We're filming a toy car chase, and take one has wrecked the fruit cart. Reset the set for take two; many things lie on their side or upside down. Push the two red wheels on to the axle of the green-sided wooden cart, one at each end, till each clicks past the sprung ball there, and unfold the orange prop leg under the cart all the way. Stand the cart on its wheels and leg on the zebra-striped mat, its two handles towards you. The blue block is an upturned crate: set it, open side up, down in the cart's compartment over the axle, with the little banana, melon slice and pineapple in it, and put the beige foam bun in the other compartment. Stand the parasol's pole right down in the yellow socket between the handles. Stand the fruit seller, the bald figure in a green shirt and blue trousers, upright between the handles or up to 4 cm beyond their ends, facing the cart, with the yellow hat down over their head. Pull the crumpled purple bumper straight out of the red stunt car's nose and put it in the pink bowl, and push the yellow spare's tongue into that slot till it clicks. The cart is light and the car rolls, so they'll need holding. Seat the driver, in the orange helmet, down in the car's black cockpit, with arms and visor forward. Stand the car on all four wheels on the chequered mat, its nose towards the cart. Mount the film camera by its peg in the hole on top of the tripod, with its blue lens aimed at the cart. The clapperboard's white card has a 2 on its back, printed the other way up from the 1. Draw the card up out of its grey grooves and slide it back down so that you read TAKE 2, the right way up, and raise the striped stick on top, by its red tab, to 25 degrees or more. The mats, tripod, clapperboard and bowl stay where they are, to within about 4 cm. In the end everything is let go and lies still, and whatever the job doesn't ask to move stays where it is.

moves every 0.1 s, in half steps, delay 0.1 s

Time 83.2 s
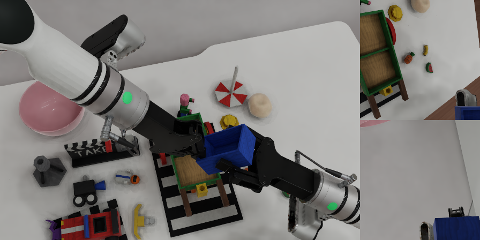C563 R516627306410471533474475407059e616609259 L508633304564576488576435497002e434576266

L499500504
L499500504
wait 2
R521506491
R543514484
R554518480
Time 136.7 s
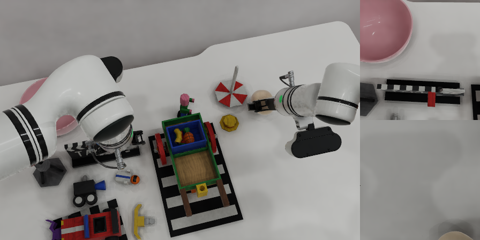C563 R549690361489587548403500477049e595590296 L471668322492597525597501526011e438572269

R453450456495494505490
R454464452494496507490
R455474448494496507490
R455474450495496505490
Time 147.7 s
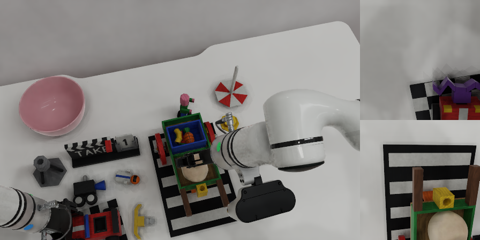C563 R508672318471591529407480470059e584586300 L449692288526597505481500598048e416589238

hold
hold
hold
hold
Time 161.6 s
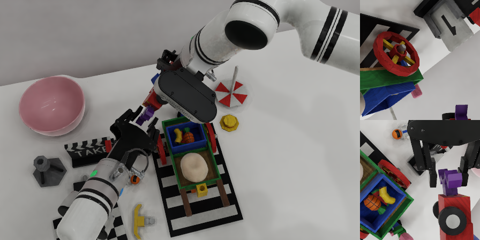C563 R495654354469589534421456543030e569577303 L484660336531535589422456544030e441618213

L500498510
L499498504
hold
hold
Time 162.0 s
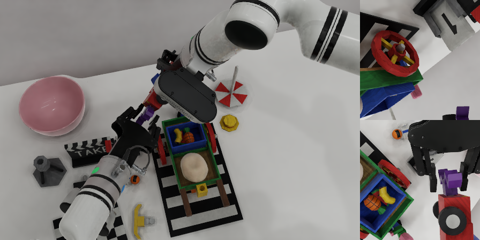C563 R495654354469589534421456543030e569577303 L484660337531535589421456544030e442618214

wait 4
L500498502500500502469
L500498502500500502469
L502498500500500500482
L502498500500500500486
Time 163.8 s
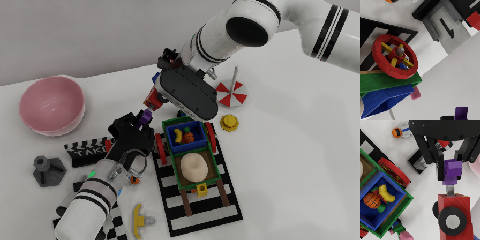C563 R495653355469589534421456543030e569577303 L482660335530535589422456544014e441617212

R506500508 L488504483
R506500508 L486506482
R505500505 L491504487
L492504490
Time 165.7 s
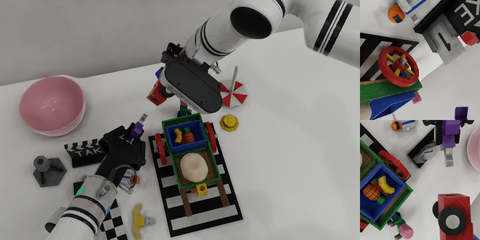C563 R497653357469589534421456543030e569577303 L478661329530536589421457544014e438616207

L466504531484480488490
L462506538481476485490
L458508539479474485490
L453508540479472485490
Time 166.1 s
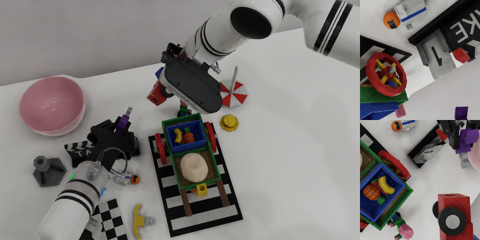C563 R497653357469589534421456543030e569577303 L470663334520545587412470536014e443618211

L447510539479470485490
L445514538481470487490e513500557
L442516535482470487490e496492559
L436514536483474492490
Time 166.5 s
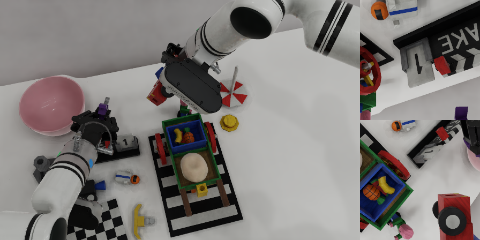C563 R497653357469589534421456543030e569577303 L459667342507557582403485519014e449620220

L457508523489484495490
L460506521491482494490
L445514524488474491490
L458508521493482494490e476482537
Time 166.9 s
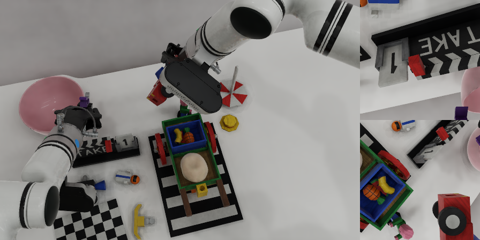C563 R497653357469589534421456543030e569577303 L449669346498564577400492504014e449618229

L462508520493484494490e471478536
L444514519490480498490
L453508517492484498490
L463506516495486497490
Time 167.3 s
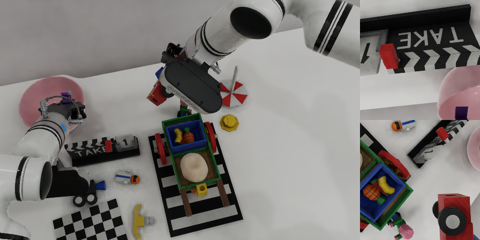C563 R497653357469589534421456543030e569577303 L439672350490569572401496490014e446614237

L464508514495484495490
L466506514497486497490e481478528
L470504511496490499490e478478523
L475500510498496501490
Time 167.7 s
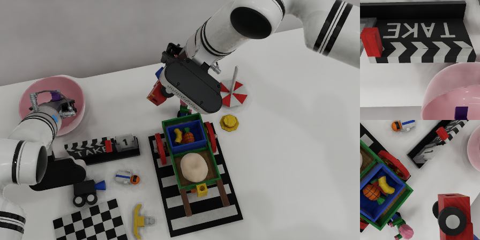C563 R497653357469589534421456543030e569577303 L433674352486572568402499480014e444611242

L484500508498494500490
L484500508500494500490
L485500509500494500490
L484500506499494498490
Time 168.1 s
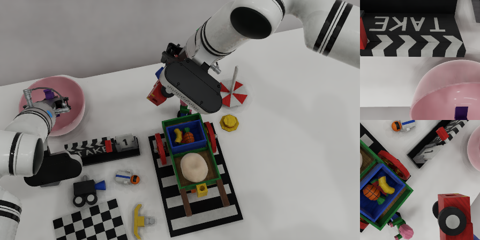C563 R497653357469589534421456543030e569577303 L429675353483573566403499476014e443609245

L485498509499494498490e488486514
L486498507
L493496504
L497496503
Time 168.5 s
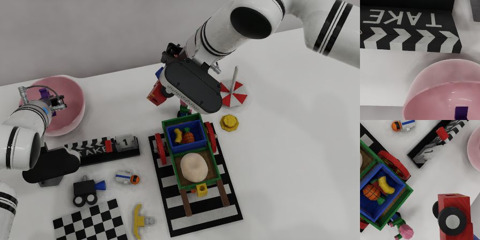C563 R497653357469589534421456543030e569577303 L427676354482574565404500473014e442607247

L499498504
L499498504
L499496504
L500496502
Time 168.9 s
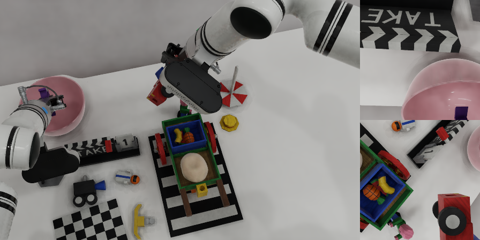C563 R497653357469589534421456543030e569577303 L427676354482574565404500473014e442607247

hold
hold
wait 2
L500518500
L502534499500498502490
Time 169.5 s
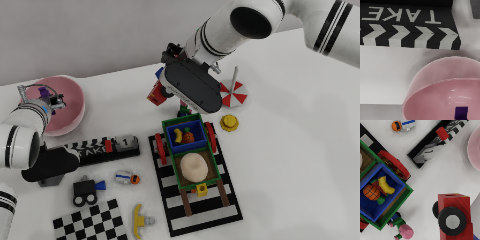C563 R497653357469589534421456543030e569577303 L427676354482573565404500473014e443607247

L506544499
L510540502
L504526501
L504520501
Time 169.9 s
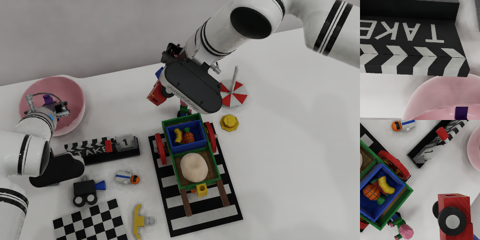C563 R497653357469589534421456543030e569577303 L427684354480574565404499472014e445607249

L503520503
L506520501
L504516501
L504510501
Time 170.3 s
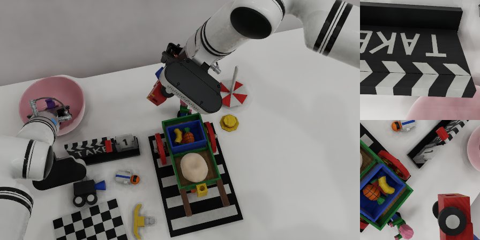C563 R497653357469589534421456543030e569577303 L427687354480574565404499472014e447607251

L504512501
L505514503e500490510
L504514501e499490512
L500504502
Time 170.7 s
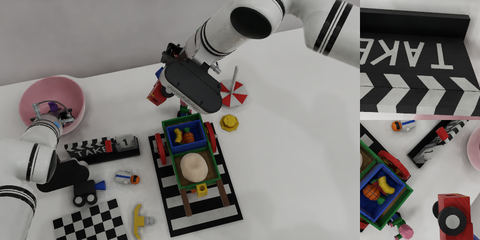C563 R497653357469589534421456543030e569577303 L427690354481574565404499472014e447606252

hold
L501498502
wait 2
L501500502500500498514
L501500502500500498508
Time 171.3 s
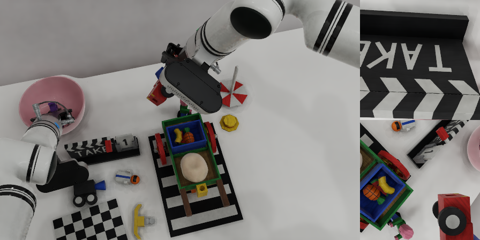C563 R497653357469589534421456543030e569577303 L427691354481574565404499472014e447605253

L500500500500500500506
hold
hold
hold
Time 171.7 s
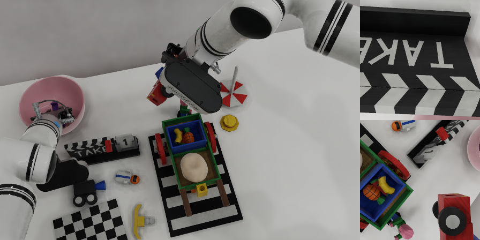C563 R497653357469589534421456543030e569577303 L427690355481573565404500472022e447605253

hold
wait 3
L500476500
L500450500
L495426505
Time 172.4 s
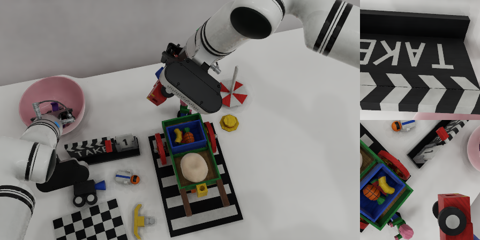C563 R497653357469589534421456543030e569577303 L428686354481574565404500472022e445606251

L495422503
L507446489494512509500
L520472478488524516500
L524490471486528517500
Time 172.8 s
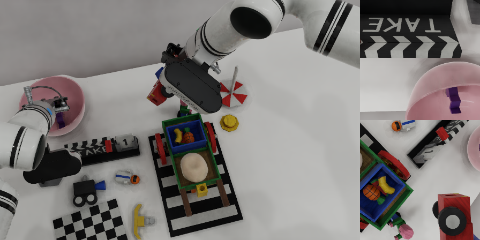C563 R497653357469589534421456543030e569577303 L430676352482576563402493481022e439606247

L523494473486528517500
L524496471486528515500
L526494471486530515500
L524496471486530515500
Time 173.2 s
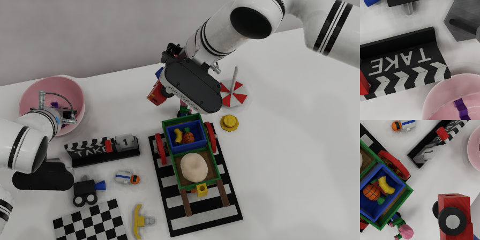C563 R497653357469589534421456543030e569577303 L435676346486580558402482501022e436605246

L524496471488530516500
L524496469488530516500
L525498467486532515500
L525498467486532513500
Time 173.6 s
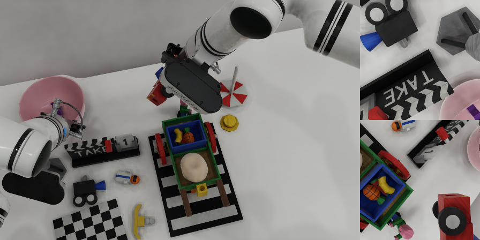C563 R497653357469589534421456543030e569577303 L441676339489584553407472526022e433603245

L524496469488532514500
L524496469489532512500
L525498467489534512500
L524498469491534512500
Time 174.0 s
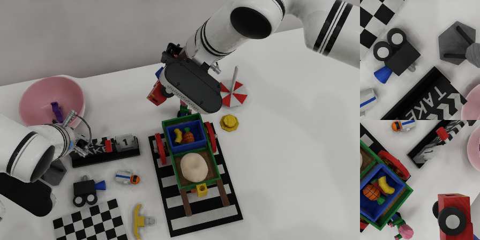C563 R497653357469589534421456543030e569577303 L446676332493588546419468550022e430600245

L526498469491534512500
L525498467489534512500
L524496469489534510500
L524496471491534510500e498496501
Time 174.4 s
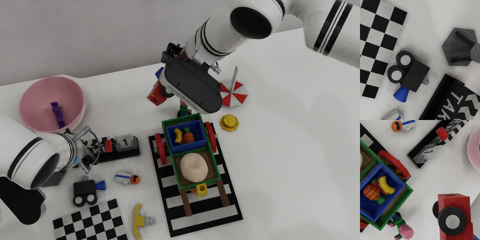C563 R497653357469589534421456543030e569577303 L451677324497592540437467571022e427598245

L524496471491534510500e499496504
L526498469489532510500
L524496469489534510500
L523494473491536510500
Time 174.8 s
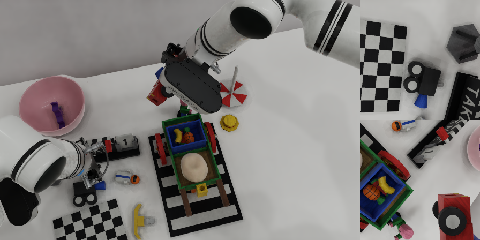C563 R497653357469589534421456543030e569577303 L456677317499594533460469586022e427596246

L523496473492534508500
L524496471492534508500
L522496470492536508500
L524496471490536508500
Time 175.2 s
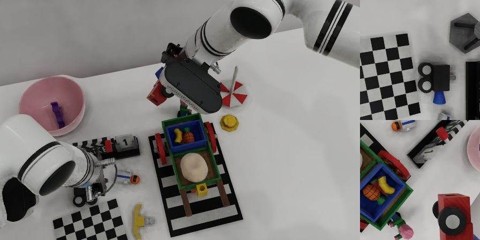C563 R497653357469589534421456543030e569577303 L462677310501597526489475596022e426593249

L524496471490534506500
L524498471492536506500
L522502468492536506500
L525506467492536506500
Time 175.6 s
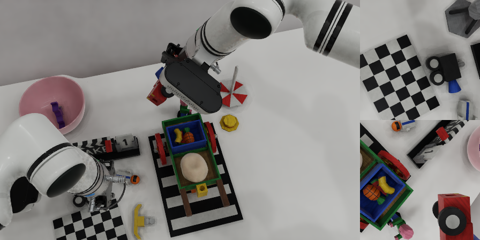C563 R497653357469589534421456543030e569577303 L467677303503598518515482597022e427591251

L525506467492536508500
L527508465492536508500
L529508466492536506500
L527510463491536504500
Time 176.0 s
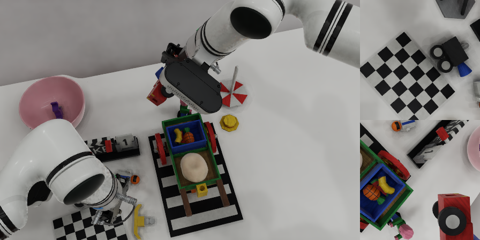C563 R497653357469589534421456543030e569577303 L471679296501599512538488592022e428591254

L527510463491536504500
L525508465493534504500
L524508469493532504500
L517506480495524503500
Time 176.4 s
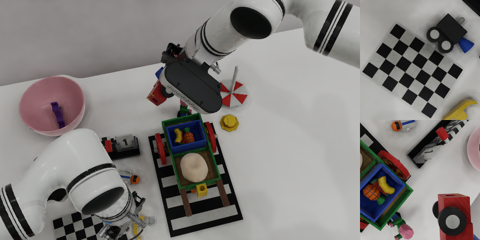C563 R497653357469589534421456543030e569577303 L476681288500600506560495580022e431591256

L514504485496518501500
L512502486496516501500
L512502486496514501500
L509502488498512501500
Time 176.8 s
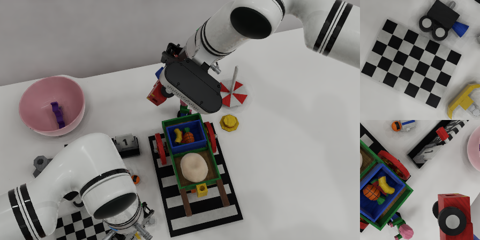C563 R497653357469589534421456543030e569577303 L478682284500600502570499571022e433591258

L508502492498508500500
L508502494498510500500
L508502494498512500500
L510502492498510500500
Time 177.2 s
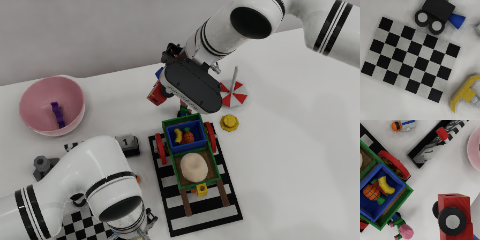C563 R497653357469589534421456543030e569577303 L479683282499600500575501566022e434591258

L507500498
L504500501
hold
hold
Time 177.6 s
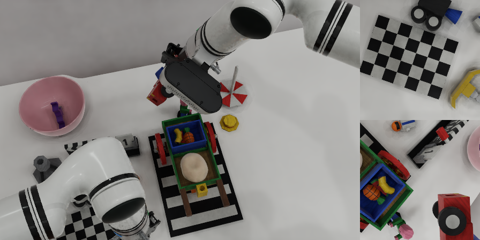C563 R497653357469589534421456543030e569577303 L480683281499600499577501563022e435591258

L503498503
L503498503
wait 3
L496518509502500500495
L490536514502500500495
L486548513
L489546510
L492536508
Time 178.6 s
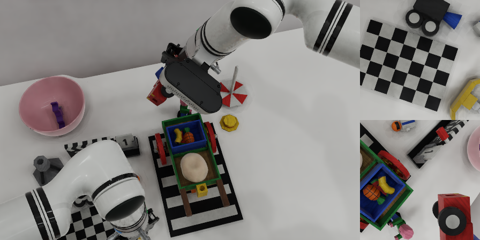C563 R497653357469589534421456543030e569577303 L479690284499600500578501563018e436593258

L493530502
L496526499
L499522498
L499518498
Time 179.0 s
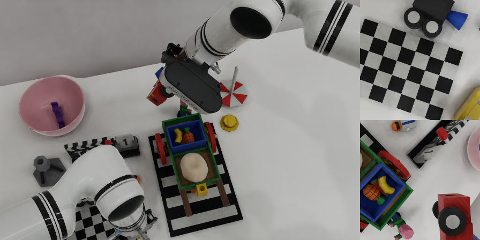C563 R497653357469589534421456543030e569577303 L478696285499600500577501563018e438596257

L499512498
L499512498
L498514500
L497516497
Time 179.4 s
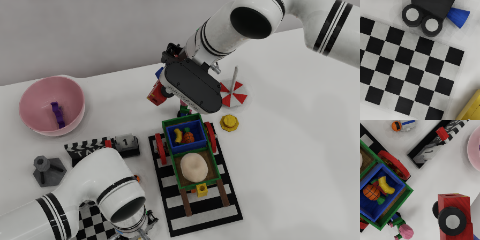C563 R497653357469589534421456543030e569577303 L478698285499600500577501563018e438597257

L499514498
L499508498
L499502498
hold
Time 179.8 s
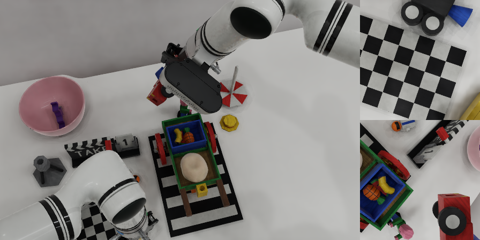C563 R497653357469589534421456543030e569577303 L478700285499600500577501563018e439598256

hold
L497502497
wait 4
L500500500500500500482
L500500500500500500482
L500500500500500500492
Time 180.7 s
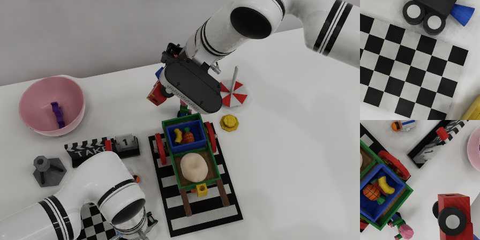C563 R497653357469589534421456543030e569577303 L478700285499600500577501563007e439598256

L500500500500500500495
L500500500500500500495
L500500500500500500495
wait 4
R496500491503498503490 L500474500
R493500480506498508490 L500450500
R492502473508496510490 L501432506501494496495
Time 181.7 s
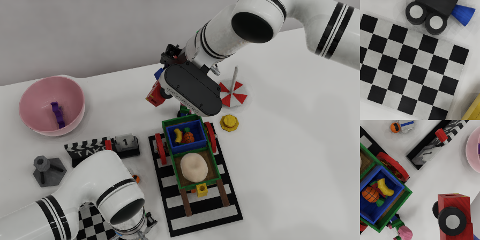C563 R496653356467588535422454542030e571578303 L478697284499600499577501563005e438596256

R492504473510494511490 L500426508500486492495
R493504478506494508490 L498440508500486492495
R489504469508494510490 L498442510498482489495
R486502464513494515490 L498434510496472485495
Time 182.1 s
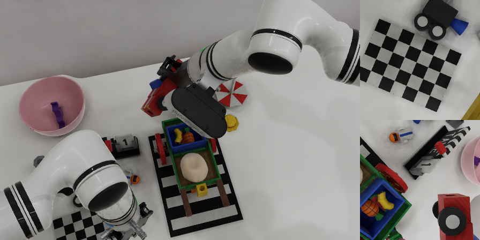C563 R494653350459582539425445537030e579583301 L478683285505600499570497571005e431590256

R490504467508494510490 L496452509498478489495
R490504467508494510490 L494462507497478489495
R483502459513494515490 L499458506494472484495
R479510443514492518490 L493460513492466482495
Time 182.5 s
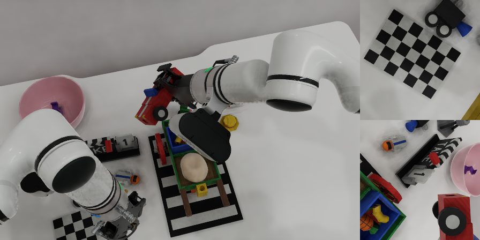C563 R492654345451576543429437530030e584589298 L477674287514599498558494581005e426587254

R479506443514492520490 L493472511490466481495
R479506443514492520490 L493476511490466483495
R479506443512492517490 L495476511488466483495
R480508446512492517490 L495478511488466483495
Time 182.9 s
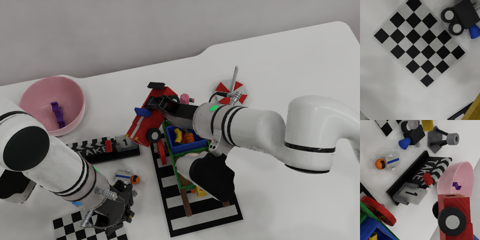C563 R488655335440564548436425519030e591601289 L476668289527596496536494593005e422586250

R482506455511494515490 L494480509487470485495
R490506467506498510490 L497486505490480489495
R488500472504498509490 L498486508492482490495
R489500477506496510490 L498484508490480489495
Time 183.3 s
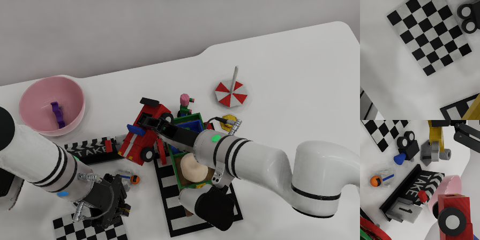C563 R485656327433554551443418511030e594610279 L476665290538592494517499599005e420586248

R491502477504496507490 L496486507490480489495
R495502486 L499490504494488492495
R495500488501500504490 L499490504494486492495
R495500486505500505490 L499486506490482491495
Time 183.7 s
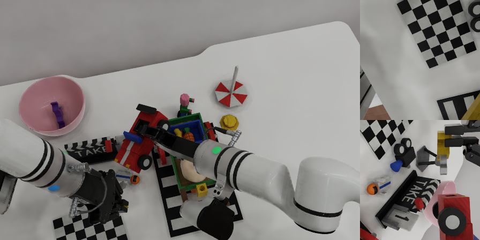C563 R484656324430550551446416508030e595612274 L475662291544589493506504600005e420586248

R494502484503498505490 L496486507488482491495
R496502491e502500499 L498486508490484491495
L500486508492486492495
L503492505495492495495
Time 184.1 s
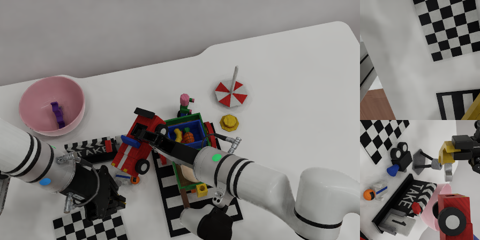C563 R483656322429548551448415507030e595614272 L474660292549587492496511599005e420586248

L503496503
L503496503
L503496503
L503496503
L503496503
L504498501
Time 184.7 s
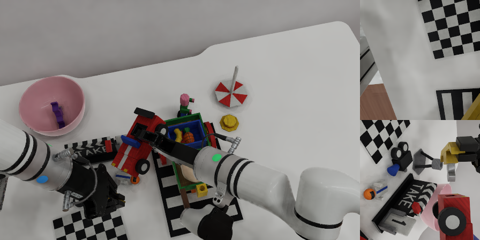C563 R483656322429548551448415507030e595614272 L474660292551586492494513599005e420586248

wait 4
L505500505502502500495
L508500510
L505500512504502499495
L503500511
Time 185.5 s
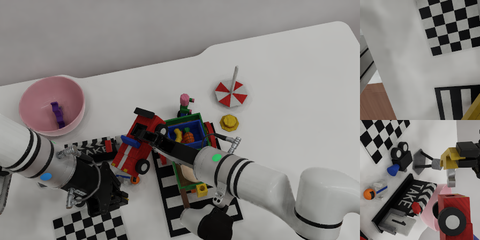C563 R483656322428548551448415507030e595614272 L476659294551586493495511599005e421586249

L505500512
L505500512
L503500513
L503498513
